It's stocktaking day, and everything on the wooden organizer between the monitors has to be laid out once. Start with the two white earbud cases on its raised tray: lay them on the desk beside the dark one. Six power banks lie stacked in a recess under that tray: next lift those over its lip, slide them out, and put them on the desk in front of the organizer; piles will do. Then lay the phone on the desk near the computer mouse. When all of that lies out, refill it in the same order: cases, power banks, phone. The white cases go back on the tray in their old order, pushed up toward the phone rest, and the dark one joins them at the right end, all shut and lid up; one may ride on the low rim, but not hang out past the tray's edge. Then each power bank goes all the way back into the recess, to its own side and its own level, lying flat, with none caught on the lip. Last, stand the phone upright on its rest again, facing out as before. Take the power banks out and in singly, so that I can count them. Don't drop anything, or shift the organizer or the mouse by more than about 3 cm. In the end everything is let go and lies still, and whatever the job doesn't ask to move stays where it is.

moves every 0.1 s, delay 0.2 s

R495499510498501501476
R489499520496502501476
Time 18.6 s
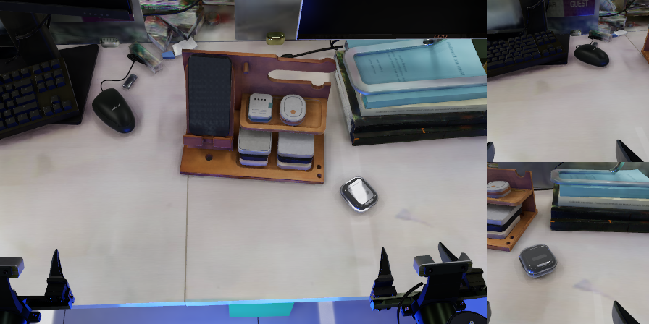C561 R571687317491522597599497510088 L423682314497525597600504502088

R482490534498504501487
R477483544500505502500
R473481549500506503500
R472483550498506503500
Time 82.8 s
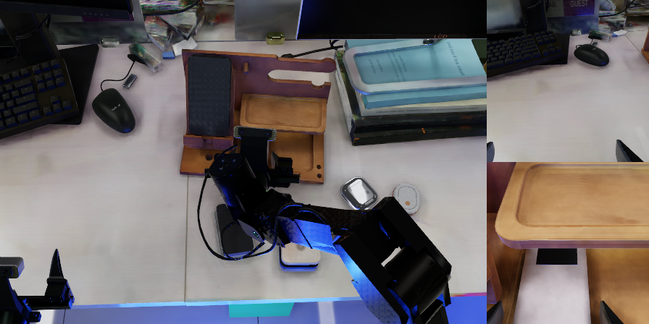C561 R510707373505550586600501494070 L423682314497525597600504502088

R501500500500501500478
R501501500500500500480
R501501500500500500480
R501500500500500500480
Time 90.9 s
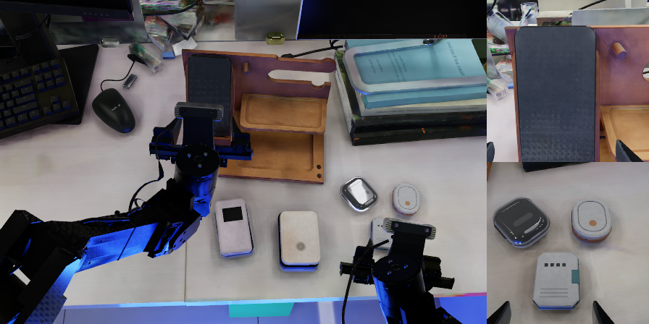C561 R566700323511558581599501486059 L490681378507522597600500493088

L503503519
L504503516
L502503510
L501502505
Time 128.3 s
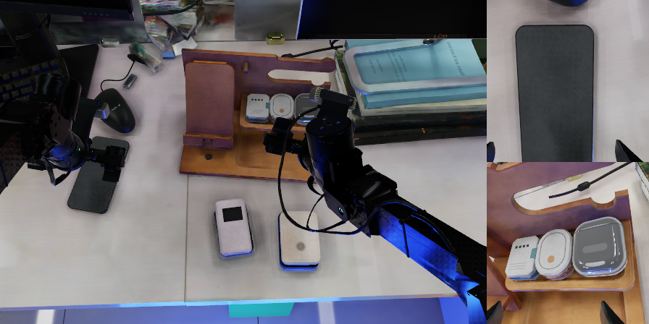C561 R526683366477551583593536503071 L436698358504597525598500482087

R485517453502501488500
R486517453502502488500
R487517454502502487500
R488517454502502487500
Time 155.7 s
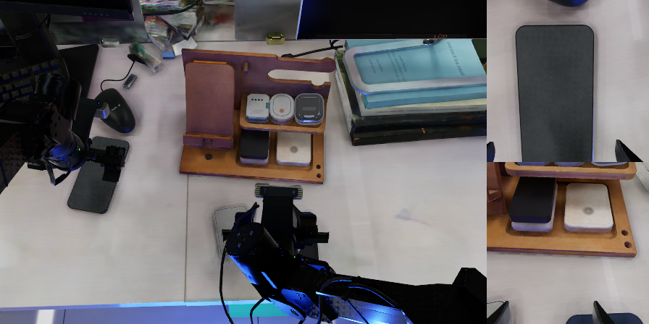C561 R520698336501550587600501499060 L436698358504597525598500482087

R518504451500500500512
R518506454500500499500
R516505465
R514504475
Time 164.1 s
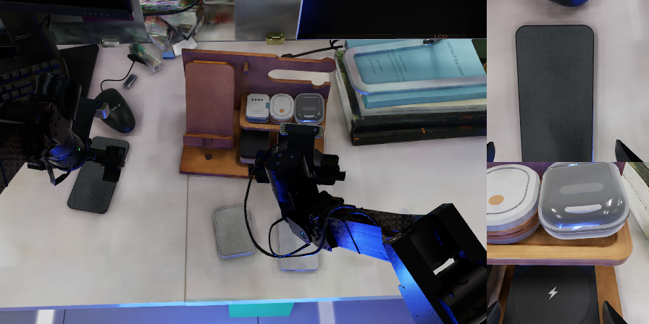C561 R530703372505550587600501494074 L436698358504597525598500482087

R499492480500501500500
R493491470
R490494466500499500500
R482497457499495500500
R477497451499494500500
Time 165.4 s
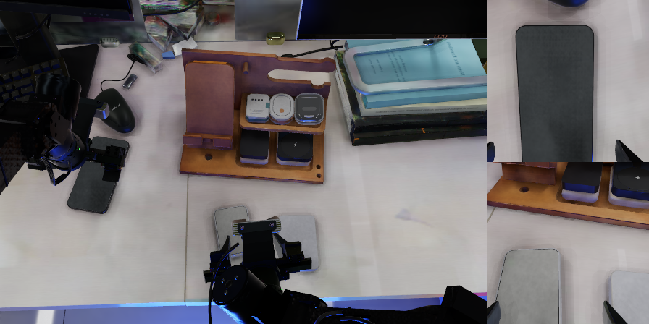C561 R506701323485549586599502516074 L436698358504597525598500482087

R498505488
R502504495
R505503499
R504503499
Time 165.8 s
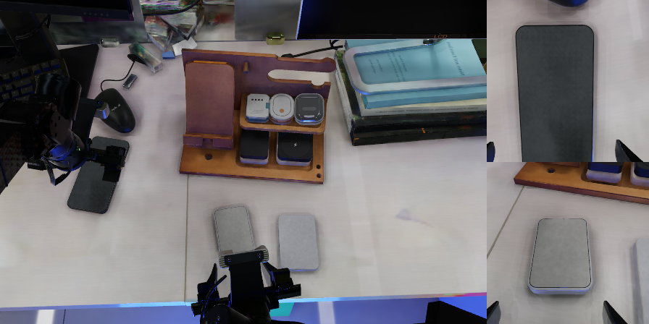C561 R503703317482549585598503519074 L436698358504597525598500482087

R503502499
R503502499
R503502499
R502502499
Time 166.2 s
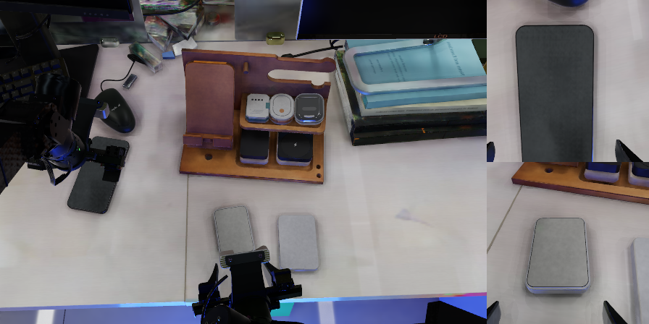C561 R503703316483549585598502518074 L436698358504597525598500482087

hold
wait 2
R498506507499500499500
R496511515499499498500
R494512519
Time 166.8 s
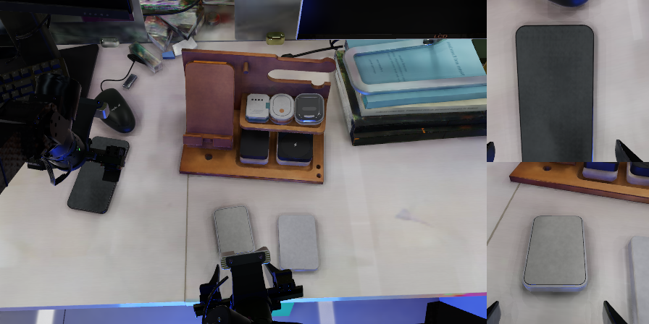C561 R504704317484550585598500518074 L436698358504597525598500482087

R491510519499497502500
R491506516499497502500
R492504514500498502500
R494501508
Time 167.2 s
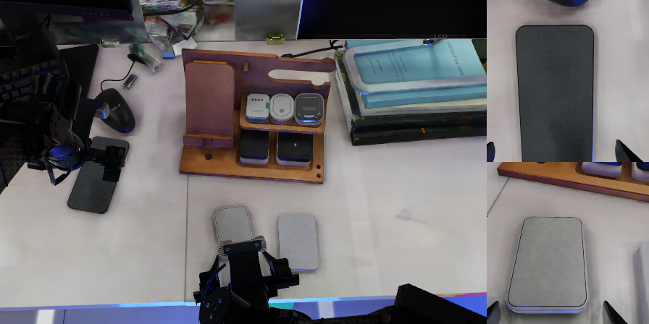C561 R503709324485551585598499518074 L436698358504597525598500482087

R495500504
R495499502500498502469
R496499502499498502469
R497500501499499501480
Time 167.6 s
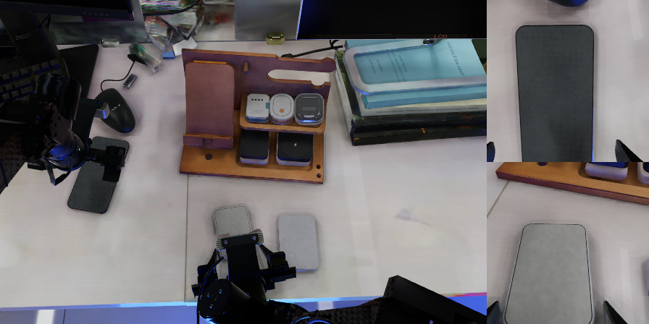C561 R502710326484550585598500519063 L436698358504597525598500482087

R497500501499499501480
R497500500499499501480
R499488501
R500477503500500501490
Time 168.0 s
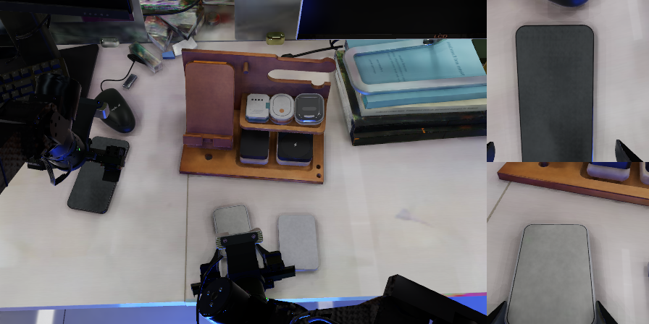C561 R502710326484551585598500519063 L436698358504597525598500482087

R503472509502503501490
R505475513503506501490
R511483524502510500490
R515486534502513499490
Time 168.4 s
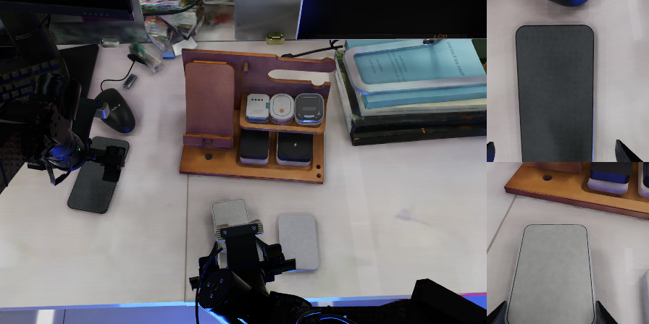C561 R502703328483552584598501519063 L436698358504597525598500482087

R517488542503516500490
R518490543503516499490
R515491535503514499490
R513491526503512500490
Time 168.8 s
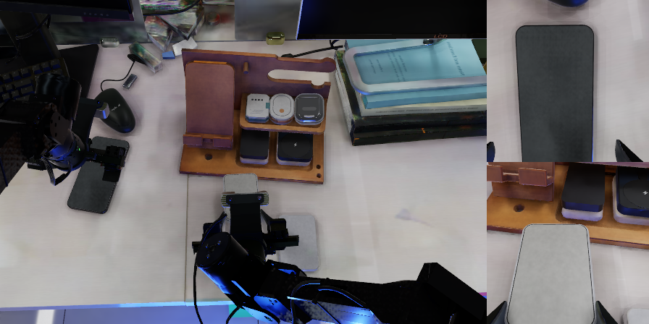C561 R506700342497552585600501503063 L436698358504597525598500482087

R508493513502507500490
R505494506502504500490
R503494503503503499490
R502493503503503500490
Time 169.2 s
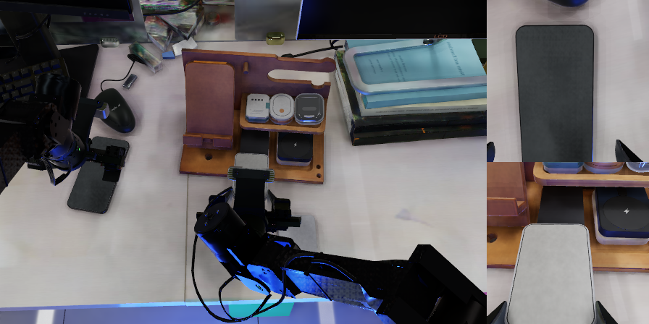C561 R508699348503552585600501496063 L436698358504597525598500482087

R503493503503503500490
R503493503503503500490
R502495502502502500490
R501496502
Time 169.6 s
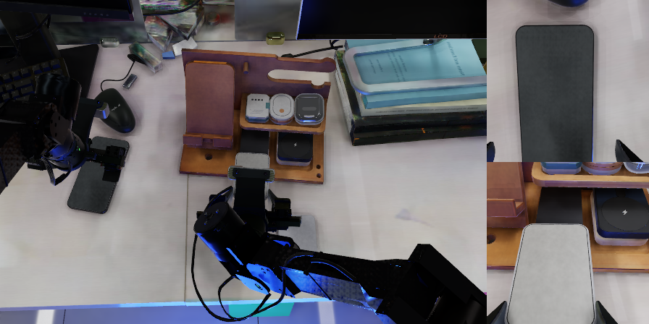C561 R509699348505551586600500494063 L436698358504597525598500482087

R501498501
R501498500
hold
R500500512
R500502524500499500490
R500504534
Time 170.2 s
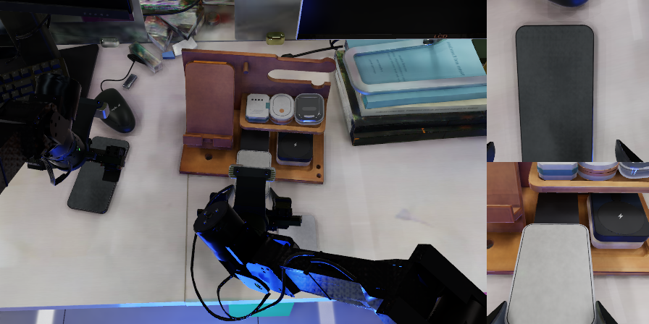C561 R509698350506550586600501493063 L436698358504597525598500482087

R500505537499497500490
R499502536499497500490
R499501534499497500490
R498502527499497500490
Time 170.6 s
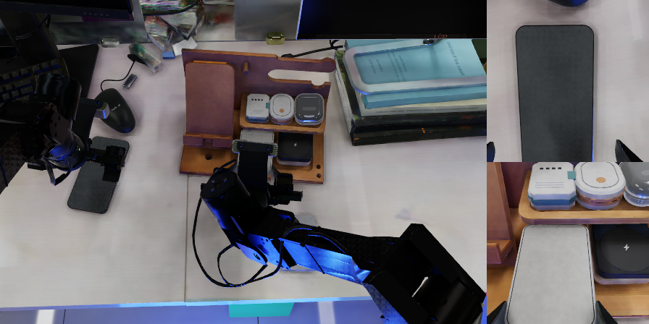C561 R511698364507549587600501491063 L436698358504597525598500482087

R497502521499497500490
R496505512499497501490
R496509506499497501490
R496508502499497501490
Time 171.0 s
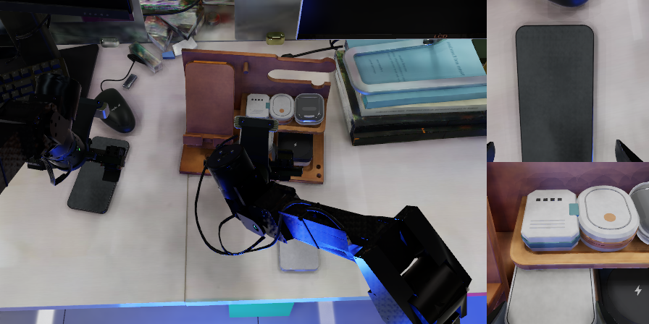C561 R511698372507550587600501492063 L436698358504597525598500482087

R495505501499497501490
R496503501499497501514
R496503500499498500506
R496503500
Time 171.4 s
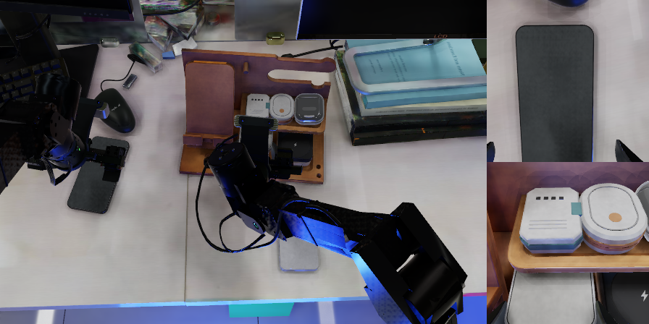C561 R511699373506550587600501492065 L436698358504597525598500482087

R497505499
R497506498
R497504498
R498503499
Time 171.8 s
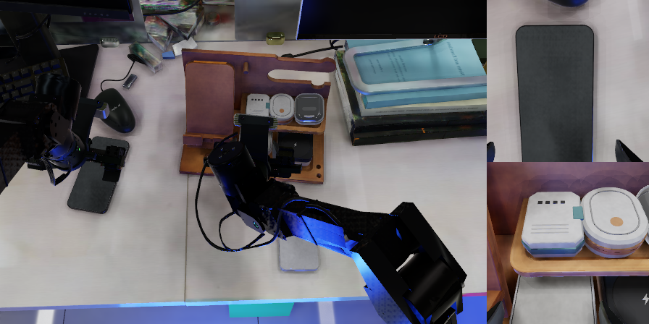C561 R510699373506549587600501493069 L436698358504597525598500482087

R500502499
R502501499500501500500
R502501499
R502500499
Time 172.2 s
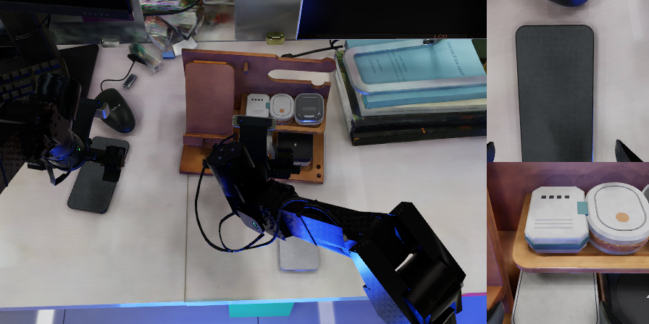C561 R510700373505550586600501494069 L436698358504597525598500482087

hold
hold
hold
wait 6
R500495491
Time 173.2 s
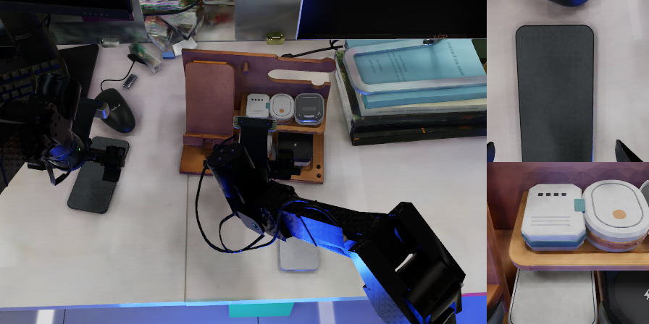C561 R511700373506550586600501493069 L436698358504597525598500482087

R499492482
R500492474
R504495470
R511501462500500500513
R515504455500499500513
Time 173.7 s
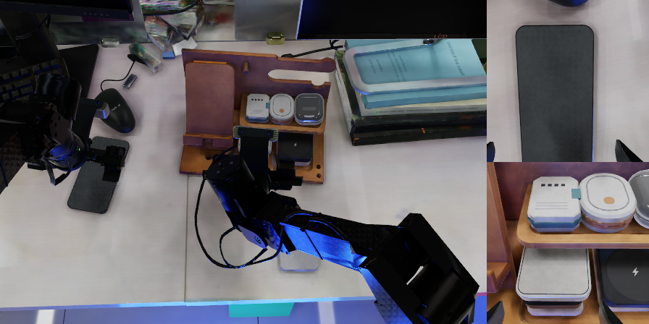C561 R511698364505550586600501493069 L436698358504597525598500482087

R515505452501498501508
R514504452501498501500
R514503452501498501500
R515504452500498501500
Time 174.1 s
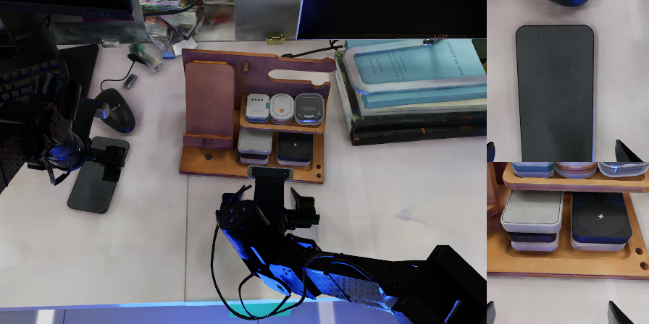C561 R518700344503550586600500497082 L436698358504597525598500482087

R516505451500498501500
R517506450
R518507453500499499500
R518507455
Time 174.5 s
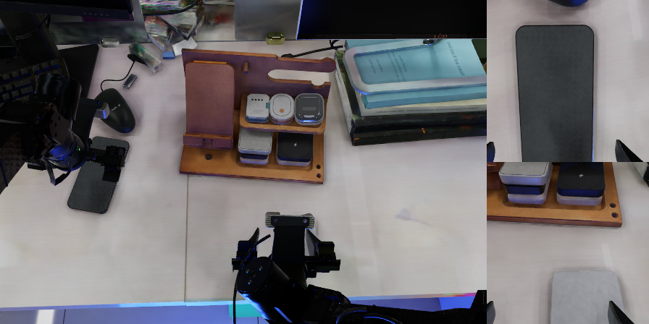C561 R523701325499550587600502501082 L436698358504597525598500482087

R515505466500500499500
R513504476
R508503488
R505502496
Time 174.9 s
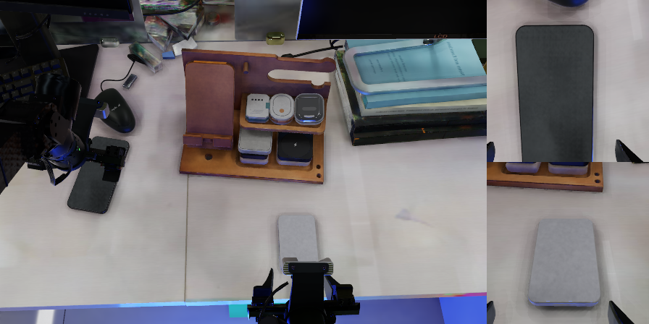C561 R528703311497550587600502503082 L436698358504597525598500482087

R504501500
R503501500
R503501500
R503501500
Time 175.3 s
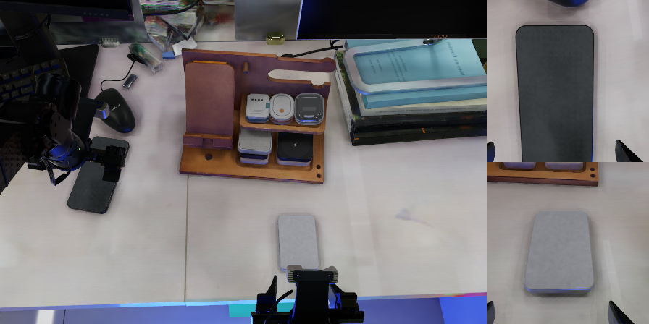C561 R529703310497550587600502502082 L436698358504597525598500482087

R502501500
hold
hold
hold
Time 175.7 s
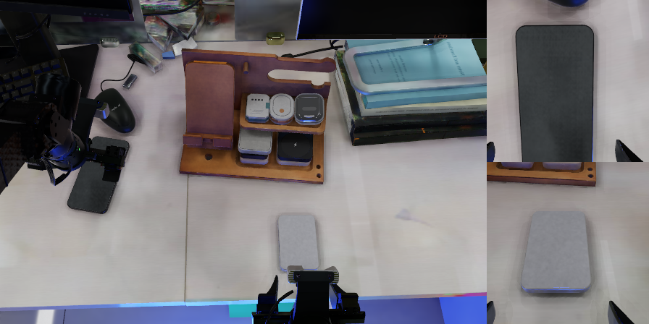C561 R530703310498550587600501502082 L436698358504597525598500482087

hold
R500506507499499500500
R499513515499498499500
R496515518498497500500
R493512518498497502500
R493508515499497502500
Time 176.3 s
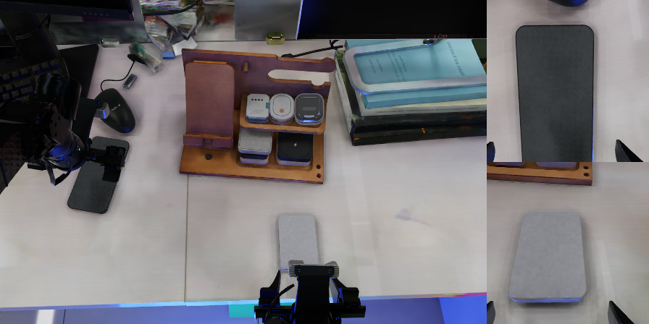C561 R531707314500550586600499501082 L436698358504597525598500482087

R494507513
R495504508
R496502504
R496501501499498501465
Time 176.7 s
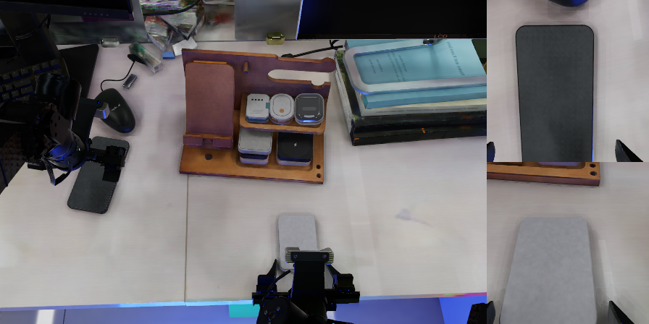C561 R530710319499551586600500502082 L436698358504597525598500482087

R497501500499499501465
R497501499499499501479
R497501499499499501480
R497501499499499501480
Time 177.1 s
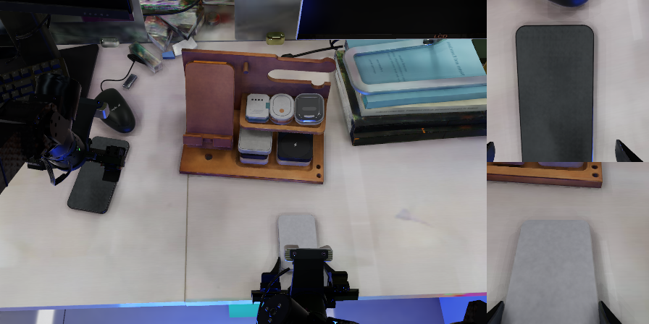C561 R530710320498551586600500502068 L436698358504597525598500482087

R497501499499498501480
R498489501500499501490
R498476503
R502472509502503501490
R505473515504505500490
R505482528503506499490
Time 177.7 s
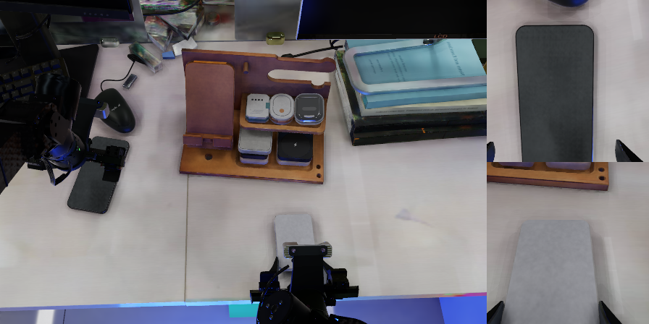C561 R528704320496552585600502504068 L436698358504597525598500482087

R502485539503506499490
R500487546503506500490
R498486549504505501490
R498486541504504501490
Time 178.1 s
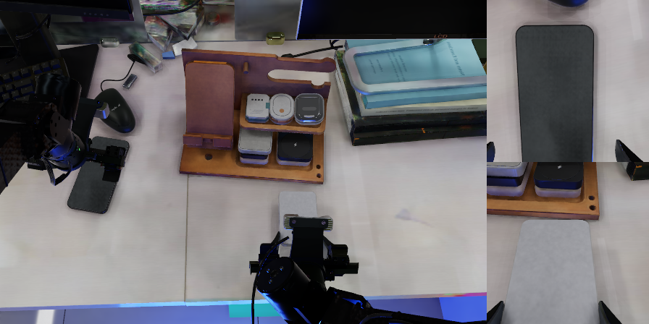C561 R529701332502553585600500498068 L436698358504597525598500482087

R499487532504504501490
R500489518504503500490
R501491509504502500490
R501492505504502501490
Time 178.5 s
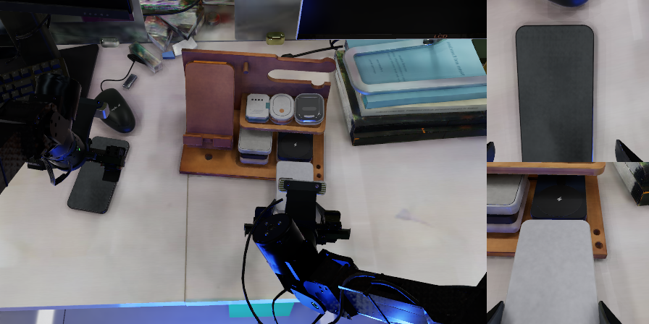C561 R528700344505553585600500495068 L436698358504597525598500482087

R501491505504502501490
R501491505504502501490
R501491505504502501490
R501492504503502501490
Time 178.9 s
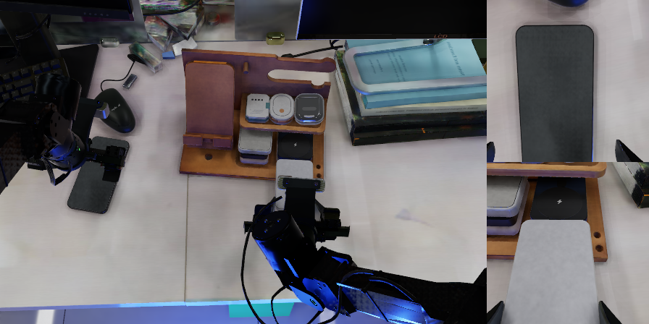C561 R528700344504553585600500495068 L436698358504597525598500482087

R502494503503502500490
R502496501
R502497501
hold
